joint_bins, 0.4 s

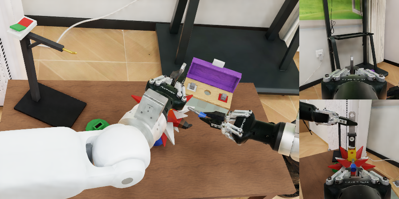R joints -58 17 -11 118 52 0 -13, 427 -108 484, 56 76 -34, 81 -58 2, 14. L joints 3 -37 64 -129 -65 2 -46, 485 -31 587, 81 -55 -19, -57 -82 -5, 7. Camera 3 199 1130, 58 -21 -79, -13 -98 16

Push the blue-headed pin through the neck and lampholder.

128 128 128 128 128 128 128 0 130 127 130 130 131 126 129 0
